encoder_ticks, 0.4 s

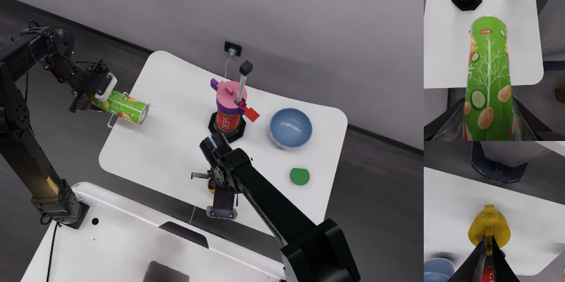R joints 51 105 66 -47 -1 -144, 215 -48 89, 0 7 -100, -23 97 7, 10. L joints 24 113 81 -67 28 118, 326 356 111, -2 -50 -87, -100 3 0, 68. Camera 75 -68 912, 28 10 -95, 34 -94 0
2631,3240,2800,1513,2042,411,10,2317,3339,2967,1280,2364,3394,68

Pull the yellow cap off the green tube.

2641,3268,2780,1524,2073,372,0,2317,3339,2967,1280,2364,3394,27
